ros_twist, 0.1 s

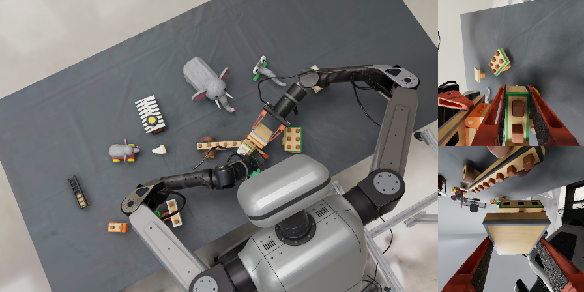R 322 -128 180, -31 87 -38, -92 -38 -11, 63. L 249 -86 121, 1 -68 -73, -22 71 -66, 31. Camera 151 139 1281, 18 -10 -98, -49 -87 0

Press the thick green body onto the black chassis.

right_twist: {linear: {x: 0.000, y: 0.006, z: -0.004}, angular: {x: 0.00, y: 0.00, z: 0.00}}
right_gripper: {position: 0.051}
left_twist: {linear: {x: 0.000, y: 0.000, z: 0.000}, angular: {x: 0.00, y: 0.00, z: 0.00}}
left_gripper: {position: 0.019}
